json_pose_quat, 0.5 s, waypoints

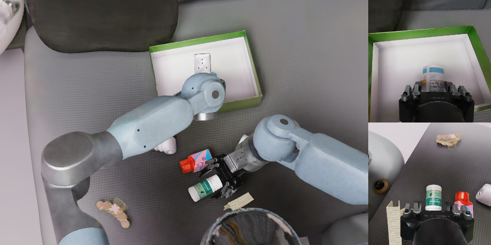R 353 -31 36, -4 50 -87, 93 33 14, 58. L 631 -86 48, 47 -16 -87, -17 -98 8, 51. Camera -45 97 1477, 37 -7 -92, -17 -99 0
{"right": {"position": [0.353, -0.031, 0.036], "rotation": [0.162, -0.545, -0.798, -0.200], "gripper": 0.058}, "left": {"position": [0.631, -0.086, 0.048], "rotation": [0.062, 0.964, -0.072, 0.249], "gripper": 0.051}}

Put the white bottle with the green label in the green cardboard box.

{"right": {"position": [0.351, -0.029, 0.032], "rotation": [0.164, -0.543, -0.799, -0.200], "gripper": 0.036}, "left": {"position": [0.631, -0.086, 0.042], "rotation": [0.063, 0.964, -0.075, 0.248], "gripper": 0.066}}
